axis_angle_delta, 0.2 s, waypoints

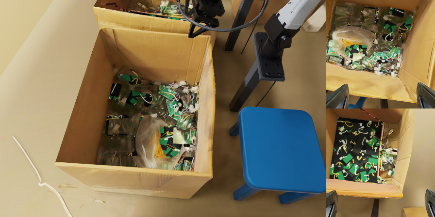R 275 -252 730, 47 2 -89, 0 -100 -2, 98. L 299 291 618, 40 6 -91, 18 -98 1, 76. Camera 335 753 1014, 3 -45 -89, -100 -8 0

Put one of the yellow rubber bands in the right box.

left position: 0.1 1.4 -3.7; rotation: -0.08 0.53 0.85 5.6; gripper: 7.5
